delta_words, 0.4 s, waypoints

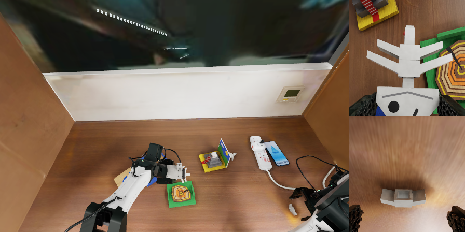R 530 842 220, -34 94 -2, 8 1 -100, 78. L -22 761 351, 54 80 25, -7 34 -94, 51. Camera 882, -2 72 69, 100 3 0

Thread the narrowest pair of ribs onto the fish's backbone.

R left 6 down 16 away 4 tipaway 1 cw 1 tipleft 1 open 1 L right 0 close 11
